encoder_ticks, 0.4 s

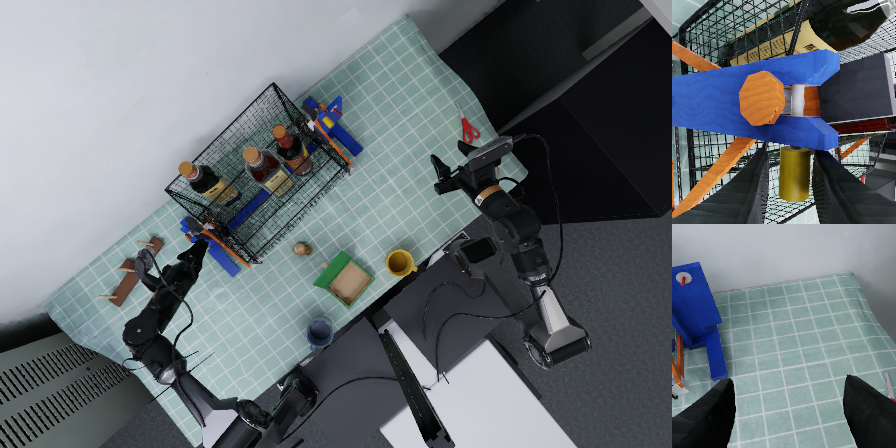R joints -16 42 -46 2 42 -3, 244 -345 290, 80 -17 -58, -21 -98 0, 59. L joints 11 101 -83 -57 66 15, 428 212 236, 41 -68 -62, 9 -64 76, 22. Camera 252 -44 1085, 3 -2 -100, -63 -78 0
1867,2529,1525,2074,2525,2018,59,2175,3200,1104,1397,2801,2214,22

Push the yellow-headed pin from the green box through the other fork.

1867,2529,1525,2074,2525,2018,60,2179,3188,1115,1392,2805,2224,9
